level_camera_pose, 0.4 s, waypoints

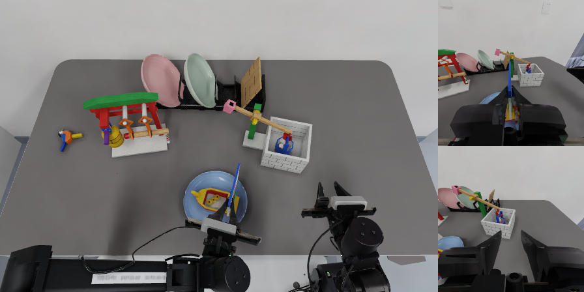R 289 691 232, -2 34 94, 100 1 2, 39. L 32 669 184, 25 24 94, 97 -1 -26, 5. Camera 880, 1 89 45, 100 -1 0
R572673308498534594600501502039 L508667296525524594597499474005

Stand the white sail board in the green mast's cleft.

R572673308498534594600501502040 L508670296525524594597499474000
